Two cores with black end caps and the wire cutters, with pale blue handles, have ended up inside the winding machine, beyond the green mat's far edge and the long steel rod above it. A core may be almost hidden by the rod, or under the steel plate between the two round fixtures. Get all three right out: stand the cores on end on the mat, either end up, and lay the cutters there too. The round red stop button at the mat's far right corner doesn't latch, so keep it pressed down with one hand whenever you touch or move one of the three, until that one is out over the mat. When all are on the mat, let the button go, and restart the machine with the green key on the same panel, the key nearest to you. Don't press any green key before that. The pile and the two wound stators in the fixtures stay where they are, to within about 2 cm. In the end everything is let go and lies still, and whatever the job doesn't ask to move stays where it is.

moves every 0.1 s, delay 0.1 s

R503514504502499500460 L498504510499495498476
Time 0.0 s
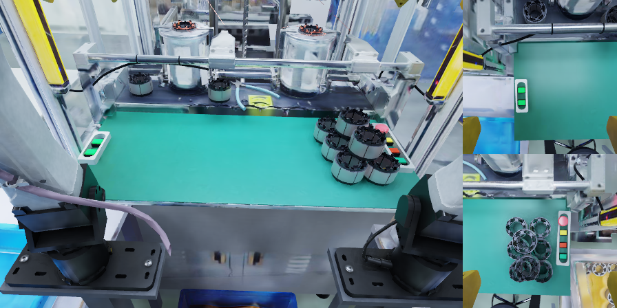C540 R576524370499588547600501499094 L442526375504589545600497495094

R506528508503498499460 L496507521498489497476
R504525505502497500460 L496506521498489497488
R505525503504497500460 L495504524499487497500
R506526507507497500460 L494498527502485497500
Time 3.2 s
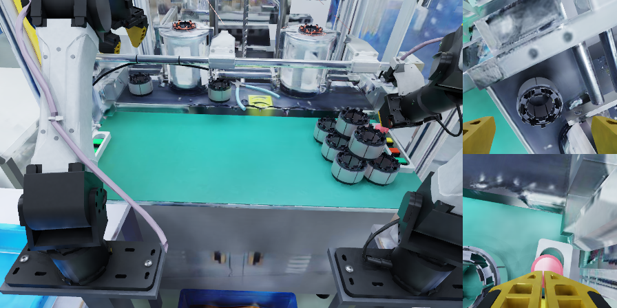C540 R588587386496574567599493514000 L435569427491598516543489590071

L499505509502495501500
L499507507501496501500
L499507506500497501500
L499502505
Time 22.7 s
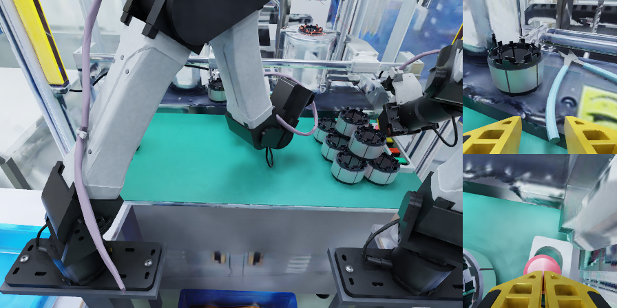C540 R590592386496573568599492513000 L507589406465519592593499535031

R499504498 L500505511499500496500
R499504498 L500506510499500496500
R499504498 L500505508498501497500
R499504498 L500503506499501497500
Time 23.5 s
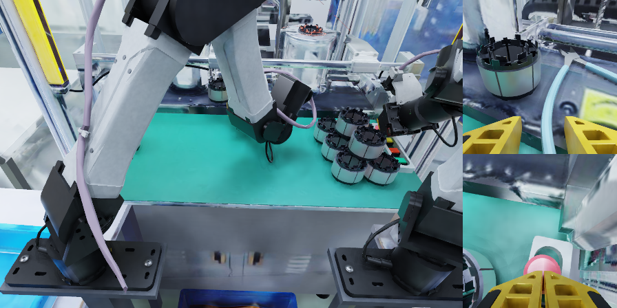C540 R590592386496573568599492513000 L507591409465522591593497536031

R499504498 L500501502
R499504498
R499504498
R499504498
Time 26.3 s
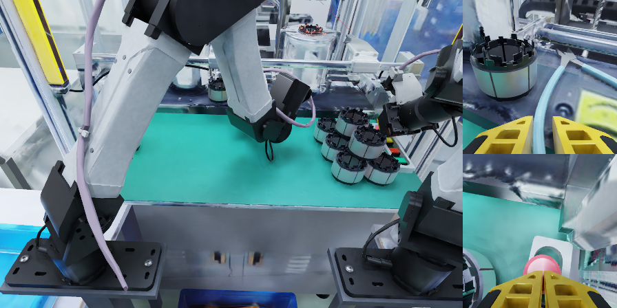C540 R590592386496573568599492513000 L507590410466522592593495535013

R499504498 L504489472500505500490
R499504498 L507484462501508499490
R499504498 L510482463502508498490
R499504498 L513477464503509496490
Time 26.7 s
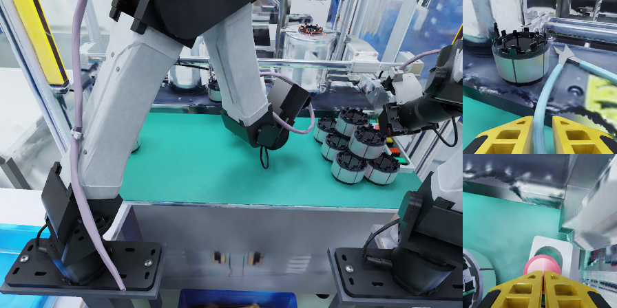C540 R590592386496573568599492513000 L506590400471524593595500530013

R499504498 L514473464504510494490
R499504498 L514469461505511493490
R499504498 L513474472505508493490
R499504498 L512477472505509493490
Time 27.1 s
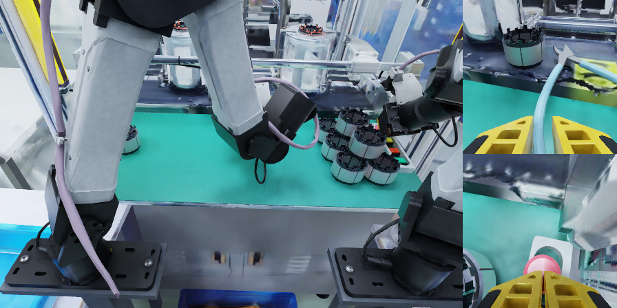C540 R590592386496573568599492513000 L508585388481525595598501519011

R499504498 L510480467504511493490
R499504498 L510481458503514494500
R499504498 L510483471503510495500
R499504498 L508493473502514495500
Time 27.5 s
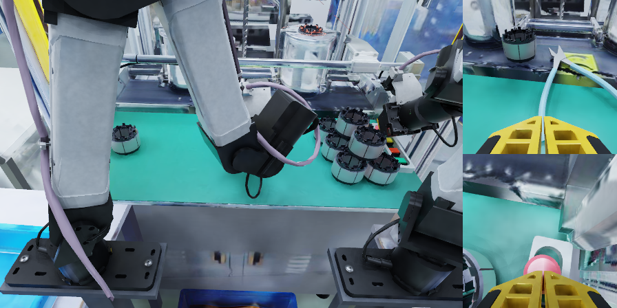C540 R590592386496573568599492513000 L509582376494523597600497507000

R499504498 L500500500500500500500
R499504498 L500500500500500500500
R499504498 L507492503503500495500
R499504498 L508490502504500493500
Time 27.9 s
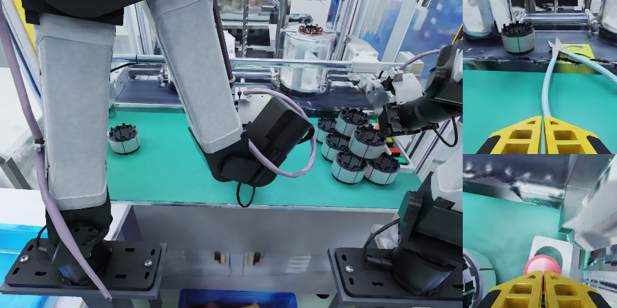C540 R590592386496573568599492513000 L508583375495524597600499506000

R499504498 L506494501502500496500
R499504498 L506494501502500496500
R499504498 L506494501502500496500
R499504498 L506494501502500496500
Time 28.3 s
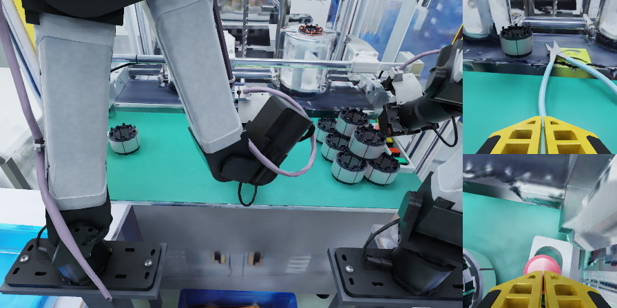C540 R590592386496573568599492513000 L508583375495524597600499506000

R499503498 L506494501502500496500
R499504498 L506496512499502497536
R499504498 L505500523495504499536
R499504498 L503505532491507501521
R499503498 L504509535489510503500
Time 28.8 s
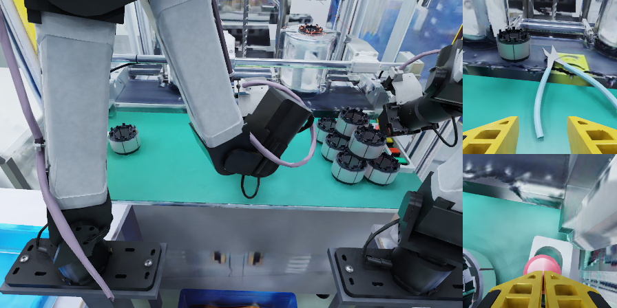C540 R590592386496573568599492513000 L508582381496526596600495506035

R499503498 L506513534488513504500
R499504498 L508516532487514505500
R499504498 L508515521490512505500
R499504498 L509516516492511504500
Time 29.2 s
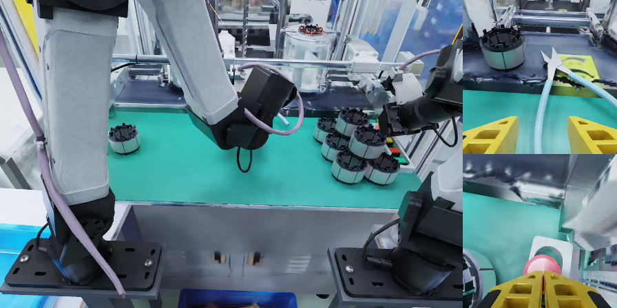C540 R590592386496573568599492513000 L508585392501536593600497500035

R499504498 L508516514493509503500
R499504498 L505517515494508503500
R499504498 L504514513495507502500
R499504498 L504510508496506502500
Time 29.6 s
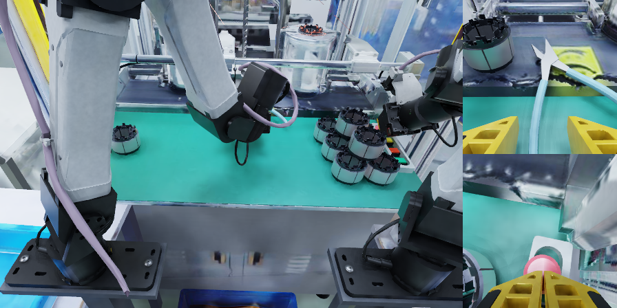C540 R590592386496573568599492513000 L509590396506542590600499494035

R499504498 L505507507498504501500
R499503498 L505507507499504501500
R499504498 L503509507498503501500
R499504498 L502510508498503502500
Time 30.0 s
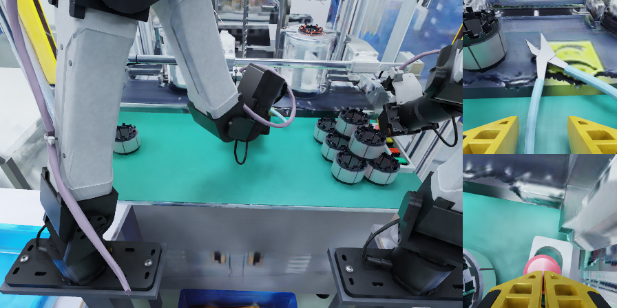C540 R590592386496573568599492513000 L510592398507543590600499492035

R499504498 L502509508499503501500
R499504498 L502508507
R499504498 L501506505
R499504498 L502503504
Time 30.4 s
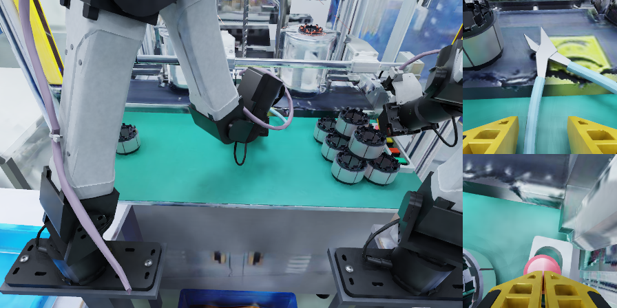C540 R590592386496573568599492513000 L510594399508544590600499492035

R499503498 L502501503
R499503498 L502501503
R499503498 L502502503
R499504498 L502501503
R499503498 L501501502
